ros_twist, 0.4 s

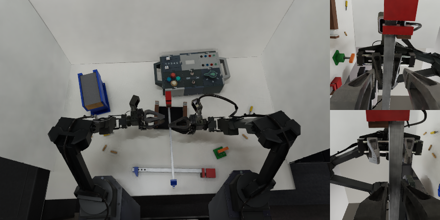R 250 1 207, -1 100 -1, -1 -1 -100, 15. L 283 39 207, 2 -100 1, 0 1 100, 40. Camera -20 32 1017, 39 -1 -92, -4 -100 -1

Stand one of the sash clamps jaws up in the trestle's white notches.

right_twist: {linear: {x: 0.000, y: 0.000, z: 0.000}, angular: {x: 0.00, y: 0.00, z: 0.00}}
right_gripper: {position: 0.000}
left_twist: {linear: {x: -0.002, y: 0.039, z: -0.001}, angular: {x: 0.00, y: 0.00, z: -0.01}}
left_gripper: {position: 0.040}
